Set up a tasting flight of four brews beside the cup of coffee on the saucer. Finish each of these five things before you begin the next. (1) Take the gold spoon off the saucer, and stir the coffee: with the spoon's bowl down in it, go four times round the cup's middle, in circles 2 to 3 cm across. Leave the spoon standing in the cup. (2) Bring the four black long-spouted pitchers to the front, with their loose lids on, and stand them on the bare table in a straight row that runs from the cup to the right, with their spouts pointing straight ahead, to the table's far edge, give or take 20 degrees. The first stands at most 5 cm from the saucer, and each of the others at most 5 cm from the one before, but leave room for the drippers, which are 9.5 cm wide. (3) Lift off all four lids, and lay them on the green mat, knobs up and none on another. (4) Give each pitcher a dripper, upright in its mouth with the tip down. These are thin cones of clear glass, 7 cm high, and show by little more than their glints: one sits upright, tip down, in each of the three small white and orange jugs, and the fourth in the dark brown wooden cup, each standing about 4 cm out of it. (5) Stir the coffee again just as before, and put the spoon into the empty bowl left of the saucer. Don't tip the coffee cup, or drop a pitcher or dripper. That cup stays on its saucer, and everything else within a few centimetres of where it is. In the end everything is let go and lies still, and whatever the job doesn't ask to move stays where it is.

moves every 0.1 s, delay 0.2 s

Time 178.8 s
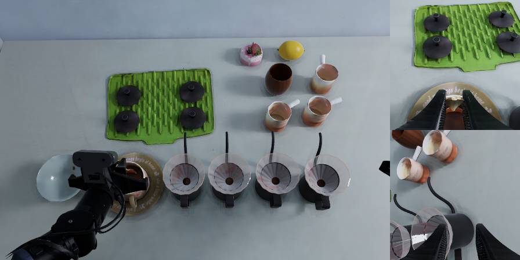C563 R594671313469576557583551476027 L447678320505560580600499495017

L501501491499502501490
L502501491
L501502493
L501502496499501502490
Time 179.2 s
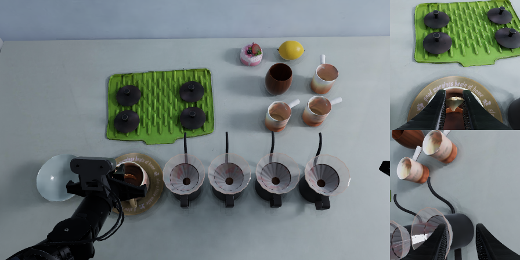C563 R594671313469576557583551476027 L448678317507560579600498492017

L503502497500502502490
L505501498500503501490
L505501498
L503500499
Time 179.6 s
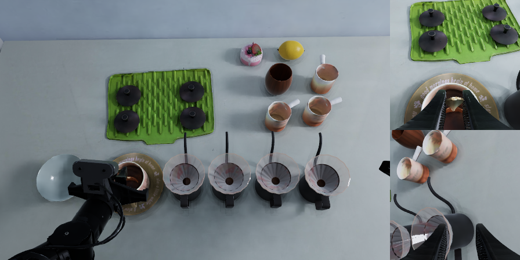C563 R594671313469576557583551476027 L450678316509560579599499489017

hold
hold
hold
hold
